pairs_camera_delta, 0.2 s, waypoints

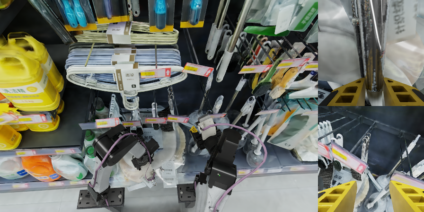R 165 81 749, -26 -53 81, 90 -43 1, 43. L -89 331 1065, -1 50 87, -85 45 -27, 21. Camera 1245, 0 -57 -82

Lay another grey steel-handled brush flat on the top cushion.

R: position x=+0 y=+0 z=+0 rotation rx=+0.0 ry=+0.0 rz=-0.1 grip=+1 | L: position x=-11 y=+21 z=-3 rotation rx=-4.5 ry=-1.7 rz=+1.1 grip=-21
